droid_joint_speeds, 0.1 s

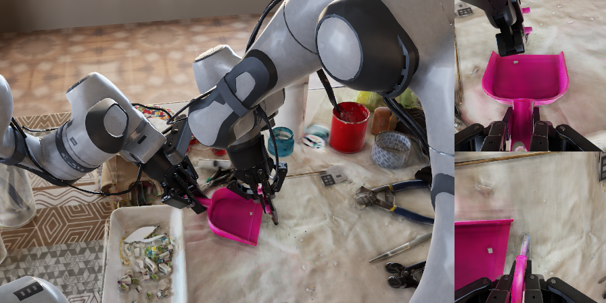R joints 24 25 -2 -118 -12 123 40, 476 -147 48, -23 -30 -92, -13 -93 34, 11. L joints 37 54 -57 -118 9 145 92, 510 -8 43, -22 -59 -78, -94 34 1, 28. Camera -349 82 887, 76 -13 -63, -17 -99 0

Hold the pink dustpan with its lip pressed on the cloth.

[0.01, 0.01, 0.01, 0.02, 0.03, -0.01, -0.01, 1.00, 0.00, 0.00, 0.01, 0.00, 0.01, 0.01, 0.00, 1.00]
